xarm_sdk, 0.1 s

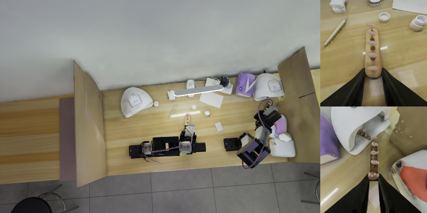R 179 -489 61, 51 -43 -75, -64 -77 0, 18. L 105 19 17, 68 -11 -72, -17 -99 -1, 35. Camera -39 212 1423, 22 -2 -97, -7 -100 0
right.set_servo_cartesian([179.0, -489.0, 61.1, 179.7, -41.3, -39.5])
right.set_gripper_position(170)
left.set_servo_cartesian([105.3, 19.3, 16.8, -178.9, -43.6, -10.6])
left.set_gripper_position(329)

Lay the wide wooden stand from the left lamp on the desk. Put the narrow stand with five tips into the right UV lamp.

right.set_servo_cartesian([182.1, -498.4, 64.4, 179.9, -42.8, -40.0])
right.set_gripper_position(33)
left.set_gripper_position(222)
